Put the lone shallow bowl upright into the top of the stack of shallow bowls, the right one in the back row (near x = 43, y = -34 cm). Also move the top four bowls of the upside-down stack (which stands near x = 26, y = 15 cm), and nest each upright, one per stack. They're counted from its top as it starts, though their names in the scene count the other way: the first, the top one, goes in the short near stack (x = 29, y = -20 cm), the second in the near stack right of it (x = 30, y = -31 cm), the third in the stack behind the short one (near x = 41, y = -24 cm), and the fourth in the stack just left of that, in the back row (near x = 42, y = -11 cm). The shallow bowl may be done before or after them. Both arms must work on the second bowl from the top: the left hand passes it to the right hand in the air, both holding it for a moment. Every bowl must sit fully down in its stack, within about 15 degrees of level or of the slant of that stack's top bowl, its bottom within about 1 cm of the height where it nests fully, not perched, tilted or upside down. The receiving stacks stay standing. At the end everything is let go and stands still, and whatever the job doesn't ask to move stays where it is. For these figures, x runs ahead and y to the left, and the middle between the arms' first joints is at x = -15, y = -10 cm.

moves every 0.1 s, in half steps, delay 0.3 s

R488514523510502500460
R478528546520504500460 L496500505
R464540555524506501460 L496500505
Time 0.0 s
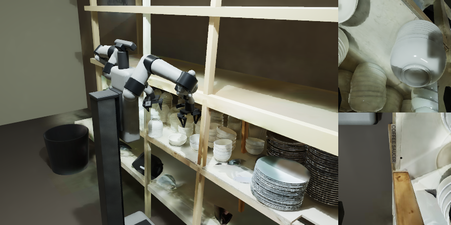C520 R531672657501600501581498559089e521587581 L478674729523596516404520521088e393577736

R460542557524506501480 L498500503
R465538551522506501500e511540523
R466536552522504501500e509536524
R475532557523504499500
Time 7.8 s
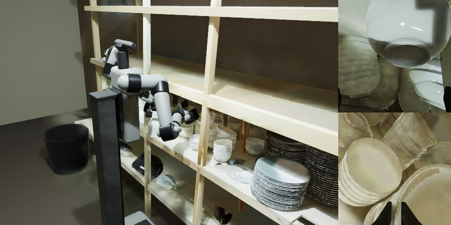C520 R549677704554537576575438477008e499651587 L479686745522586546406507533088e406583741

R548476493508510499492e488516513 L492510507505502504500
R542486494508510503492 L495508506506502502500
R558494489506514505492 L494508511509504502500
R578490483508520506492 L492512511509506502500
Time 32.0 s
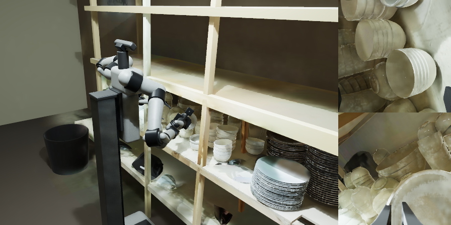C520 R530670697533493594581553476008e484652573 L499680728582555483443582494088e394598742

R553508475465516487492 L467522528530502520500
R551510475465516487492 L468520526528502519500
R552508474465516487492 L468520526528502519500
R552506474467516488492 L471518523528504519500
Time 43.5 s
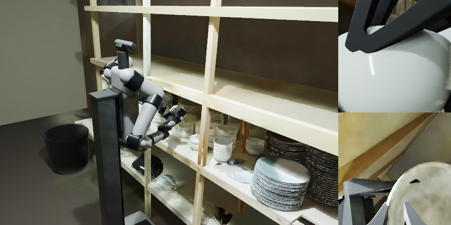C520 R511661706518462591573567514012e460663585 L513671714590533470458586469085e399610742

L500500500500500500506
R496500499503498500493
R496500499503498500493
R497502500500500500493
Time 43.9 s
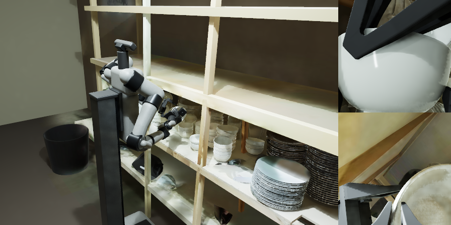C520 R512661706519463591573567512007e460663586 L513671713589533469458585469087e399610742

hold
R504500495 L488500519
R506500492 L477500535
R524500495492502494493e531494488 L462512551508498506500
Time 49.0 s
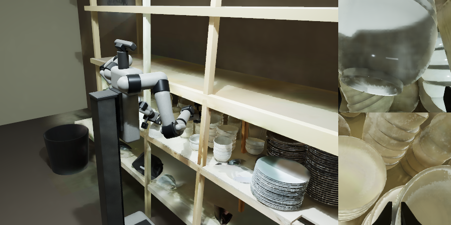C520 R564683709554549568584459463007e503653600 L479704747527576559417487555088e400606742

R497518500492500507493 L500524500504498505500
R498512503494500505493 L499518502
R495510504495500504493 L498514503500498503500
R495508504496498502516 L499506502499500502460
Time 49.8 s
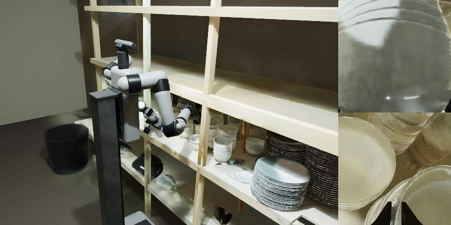C520 R564687710552558562585460467014e504654604 L481711747517574565418474552085e406616741

R494506501
R494506501 L497504500
R496496499504500498500 L495504504492500494490
R496486499508500496500 L492504507484500488490
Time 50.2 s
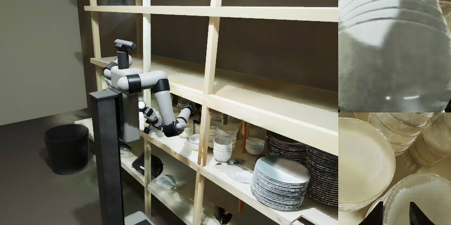C520 R564687710552558563585460467022e504654604 L481711747517574565418474552085e406616741

R488480499516498499500 L491502506476500482490
R484482495518498503500 L487504508474500481490
R473492490520498510514 L484502511476500482490
R459498492522496517514 L484502511479500484490
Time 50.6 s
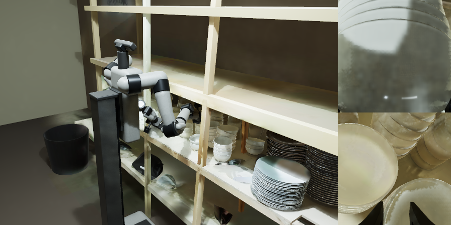C520 R563685711551556565585460467022e503654603 L481712748521577560417482553085e405614741

R460500490524494518508 L490484507489498492490
R460500490524494518500 L493466502
R460498490522494517500 L500448500
R458498493522494517500 L504436508
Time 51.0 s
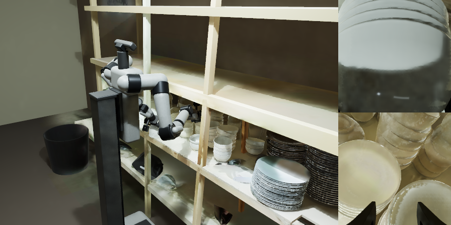C520 R559682710548549573588470463034e498657599 L479712750531583547416500555085e400609742

R460496493524494518500 L505434506501500498490
R462494491524494518500 L509436502498498496490
R462494491524494518500 L520448480490494487490
R460492493524494518500 L531456465484492481490
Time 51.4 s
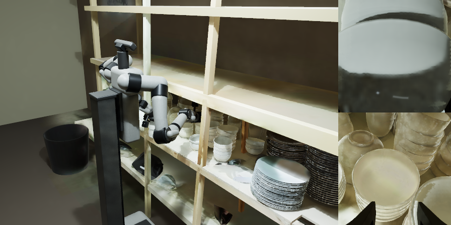C520 R552680708541541582591485462035e492659594 L479704749531583546416502554085e398603742

R462492491524496518500 L540464453478490476490
R463490493524496518500 L544466451474490471490
R463490493524494518500e478498476 L542470454473490470490
R466488492525494516500e481496476 L541472455473492473490e507492500
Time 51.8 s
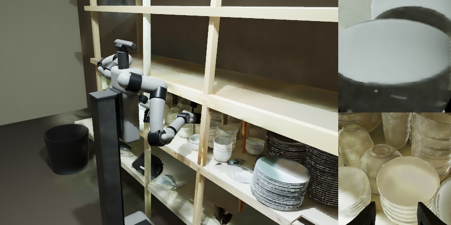C520 R546678707534531589593501464035e485661590 L483695744535584540414512550085e396598742

R467486491524494515500 L541472461473494473490e509492502
R466488489522496517500 L548466466474494471490
R464486491524496518500 L551464468473494470490
R467486491525496516500 L546468462470496470490
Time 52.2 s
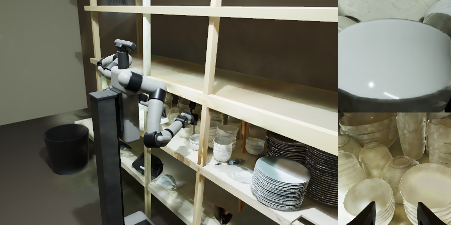C520 R540675705528520594594517469035e480661586 L488691734547584526415536538085e396597742

R469484492525496516500e482496484 L542470464470498473490
R470482493524496518500e485496484 L537474463469500475490
R469486492522494517500 L539470464467502473490e512500504
R467488491524496518500 L538472469467502473490e515502504
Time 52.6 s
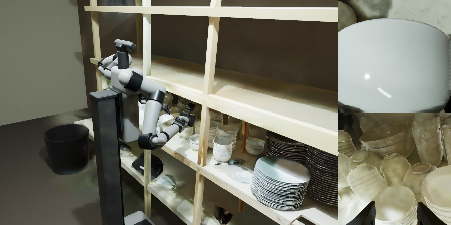C520 R534673704523507597592531476035e474661584 L496686728562578513422557526085e397598742

R470486490524496518500 L540468480472500474490
R472482491525496516500e483498490 L538468476469502475490
R473480493525498516500e486496489 L533470475468504476490
R472486491524496518500 L531472475468504476490
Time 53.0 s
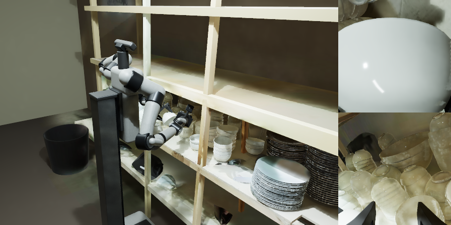C520 R528669703519494598589544485035e471661582 L502683722573568496432573510085e398599742

R471490489523496519500 L526474482467504478490
R473488490524496518500 L524474481466506479490
R473484490524496518500 L522472484466506479490
R477484491524498518500e492496494 L521472486466506479490
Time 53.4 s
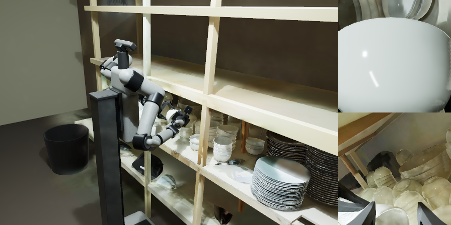C520 R523665702518480596584554496035e467661581 L508678717582554480444583494085e399603743

R479486492521498516500e499494492 L518474489469506482490
R480490493518496513500 L516476492474506485490
R493494492510500507500 L511482496484504491490
R498500496505502504500 L508486499495502494490e497512498
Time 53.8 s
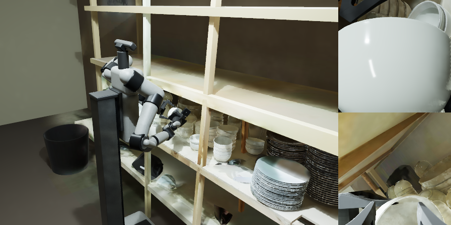C520 R518662700518467593577563508035e464661580 L511675714586537465453585476085e401607743

R500502497 L506486499e494508498
L502490497
L499494494
L501492496
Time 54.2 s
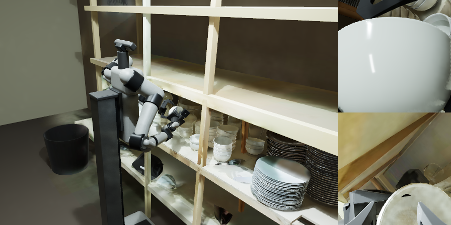C520 R516661700517463591575565512035e464661580 L513673715587530461457585470085e402611743

L502492497
L502494497
hold
hold
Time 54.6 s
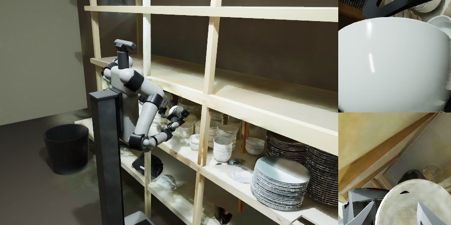C520 R516661700518462591575565512035e464661580 L513672714587529460458585469085e401611743

hold
R493498512
R484496525499498502500
R482496531
R486498532
R488502526e518504513
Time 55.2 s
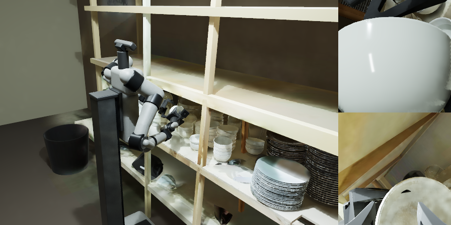C520 R515661701518461590574566513035e463661581 L513672714587528460458585469085e401611743

R490502520e520502507 Le488514496
R500500510498500496464 Le488514496
R502502504497500498464 L496504499
R502502501497500498478 L493510502
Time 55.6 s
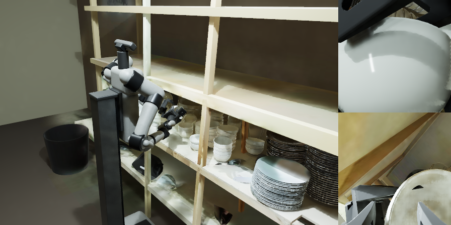C520 R511660706518461590573567514035e463662584 L513671714587528460458586469085e401611743

R500498503498500499489 L500500503500498500460
R502498501498500499489 L500500503500498500460
R502498501500500497489 L500498500500500500460
hold
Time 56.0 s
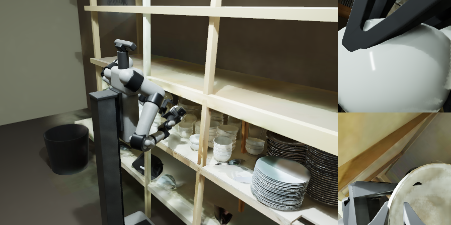C520 R511661707518462591573567513011e464662584 L513672713587529460458585469084e400613742

hold
L500500500500500500514
L500500500500500500507
L500500500500500500507
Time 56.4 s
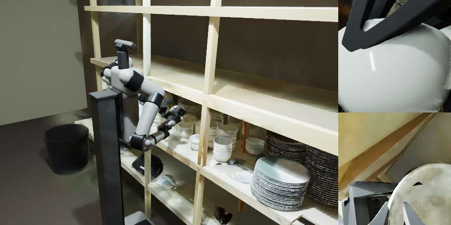C520 R511661707518462591573567513011e465662584 L513671714587529460458585469084e400613742

R497498500500500500492
R497498500500498500492
R498498499500500500492
hold
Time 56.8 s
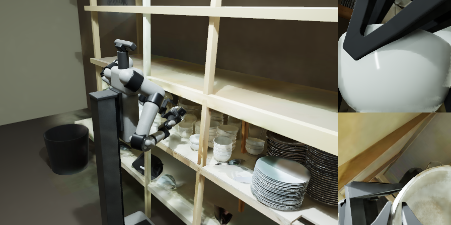C520 R511661707519463591573567512008e465662584 L513671713587529460458585469088e400613742

R502498497 L496500509
R505502494 L491500516
R522506504495500494492 L483502522
R536510515488500486492 L480504530
R552514534481500478492 L480504530
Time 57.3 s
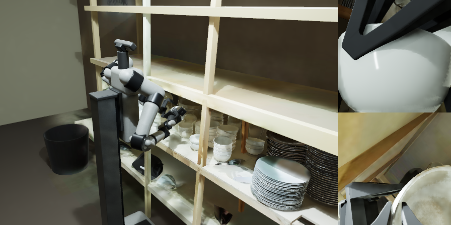C520 R512661707519463591574566512008e465662584 L513671713587528459458585469088e400613742

R559514544477500473492 L480504527
R543506532486500479492e551500525 L484504518e484500498
R543504529486502479492 L484506515506500505500e481496498
R549516534479502474492 L475516504508502509500
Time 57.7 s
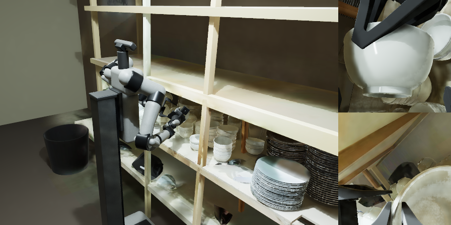C520 R518664711514470594580560507008e471663587 L510671718587528459458586469088e398610742

R556518542474502471492 L470522500513502512500
R555514541475500469492 L471520506517500510500
R551510538478500469492 L473516503516502509500
R548514536477502471492 L475516507516502509500
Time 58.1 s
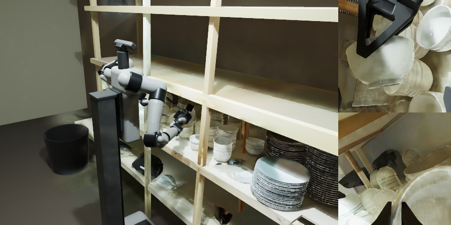C520 R527667717510481598588547500008e481662592 L507671721587531461457587474088e396609742

R541514533476502472492 L477516508517502510500
R539512531474502471492 L478514503517502510500
R539512529474502471492 L479510504517502508500
R537512525476502472492 L479510504517502508500
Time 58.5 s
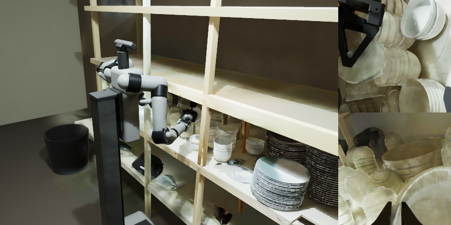C520 R536671724508496600596527493008e491660598 L502674722584540464452586483088e394604742

R532512521476502472492 L481510506517502508500
R530514517474502471492 L481508506517504508500
R526512515474502471492 L481504506517504508500
R526510512474504471492 L480502507518502509500
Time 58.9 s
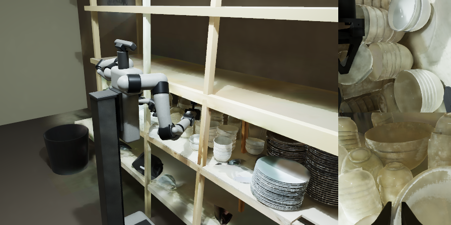C520 R542675729509513599599506490008e499657603 L499676722582547467448585494088e393600742

R523512509473504473492 L478498509517504508500
R520514507473504473492 L477496511517504508500
R518510503475502474492 L476492515515504506500
R514504501479502477492 L479488512514502505500
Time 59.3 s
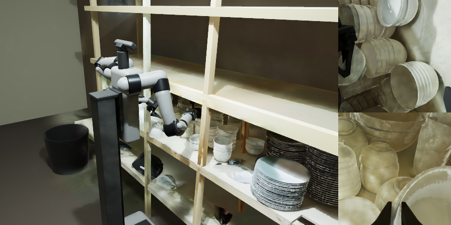C520 R546678732513530595599486491008e505653606 L496676723579554471445583504088e391596742

R514502498483504482492 L480492513512502504500
R511500498491504488492 L487496508508502503500
R507498500494502491492 L490498507
R508500499494502491492 L489496504503502502500
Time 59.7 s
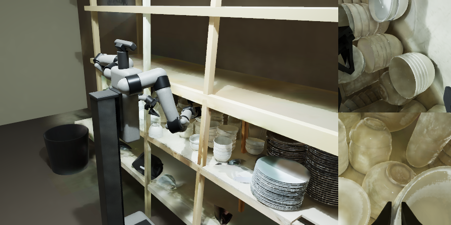C520 R547681733519542589595470494008e510649608 L492674725577559474443581514088e390590741

R510500497492502491492 L488494506506502502500
R510500497492502491492 L488494503506502502500
R510498497493502490492 L489496504
R508496499496502492492 L491498506
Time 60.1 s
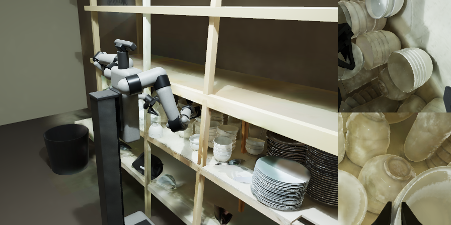C520 R547682733521546586594465496008e511648609 L490673726576560476442580517088e390587740

R508496499498502493492 L493498502
R508496499 L496500502
R508496499
R510496497
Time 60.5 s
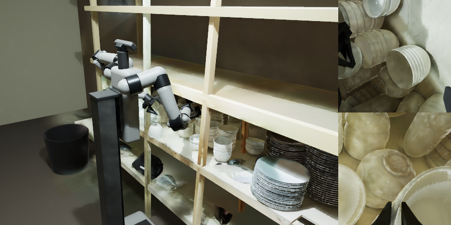C520 R547683732523549584592462497008e512647609 L489673727575562476441579519088e389585740

R510496497
R506498499
hold
hold
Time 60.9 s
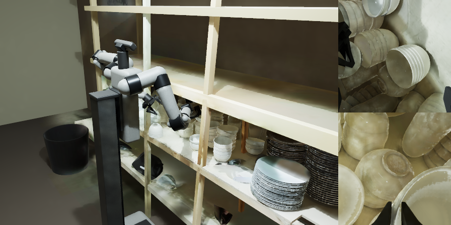C520 R547683732524549584592460497008e512647610 L489673727575562477441579519088e389585740

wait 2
R502514497496500502492
R502528497492502501492
R502540497489500502492
R497542500489500502492
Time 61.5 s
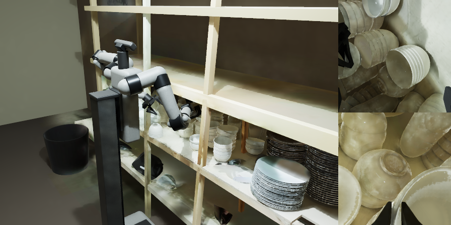C520 R548682732525549584591460497008e512647610 L488673727575562476441579519088e389585739

R498530503492500501492
R499520504492500501492
R499516502493498502492
R499512502494498501492
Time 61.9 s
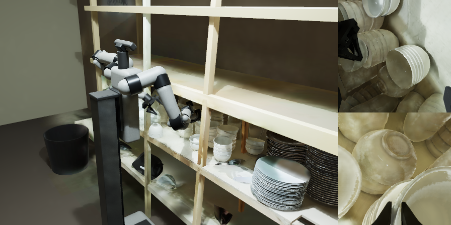C520 R550690731526555579591459498008e512646611 L488673727575562476441579519088e389585739

R496510502496500502516
R499506502499500502516
R496504502500500503514
R497506500
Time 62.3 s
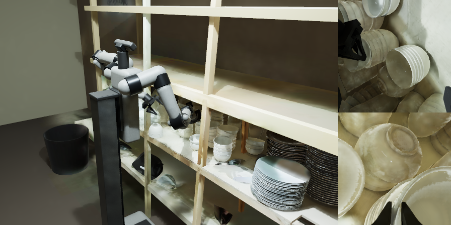C520 R549692731526558577591459500008e512646613 L488673727575562476441579519088e389585739

R496506499
R496506499
R497506498
R496494495504502498500
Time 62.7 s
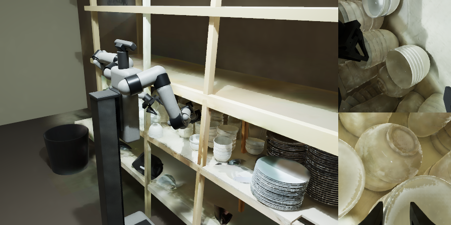C520 R549692732526558577591459500022e512646613 L488673727575562476441579519088e389585739

R493484492510504497500
R480484473510514493500
R473492450507524490500
R462498434500528493513
R457498431498530493513
R471492451498522493508
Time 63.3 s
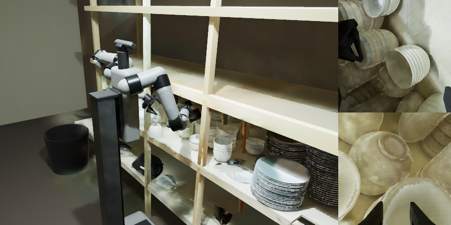C520 R548688729534552579589456491022e510648610 L488673727575562476441579519088e389585739

R468476449499522494500e442538474
R464460431498528493500e425544470
R452458430500528497540
R454470438498524499540
